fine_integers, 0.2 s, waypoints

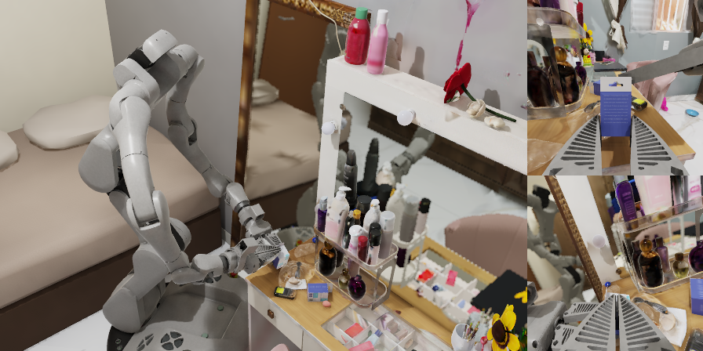R 439 -41 228, 51 81 -30, 76 -59 -29, 2. L 429 -8 160, 76 -59 -29, -62 -79 0, 51. Camera 904 -1463 1579, -28 78 -56, 94 34 0
43892,-4057,22805,-19508,-7061,-12058,158,42882,-781,16022,21268,-7333,15852,5130

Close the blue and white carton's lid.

43608,-3977,22789,-19487,-7134,-12043,246,42887,-789,16032,21256,-7325,15851,4911
